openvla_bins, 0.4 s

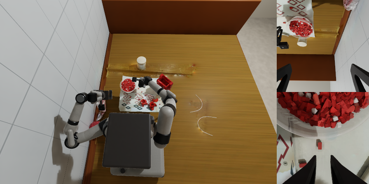R 16 -63 1449, -31 37 88, 14 -89 43, 22. L -256 13 1082, 3 -11 99, -100 -1 3, 89. Camera 1315, -2 -46 -89

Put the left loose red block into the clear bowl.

128 134 136 126 128 128 61 128 128 128 128 128 128 253
